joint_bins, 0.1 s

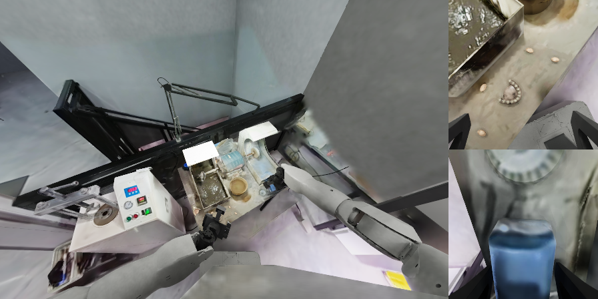R joints -32 -38 62 62 35 -1 63, 544 -312 30, -5 -3 -100, 93 35 -6, 53. L joints -2 48 -60 -118 56 27 -44, 306 80 150, 53 -23 -81, -40 -92 0, 89. Torso joints -108. Base. Camera 159 59 935, 63 -1 -78, 0 -100 1

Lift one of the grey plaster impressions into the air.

128 128 128 128 128 128 128 153 128 128 128 128 128 128 128 253 128 128 128 128
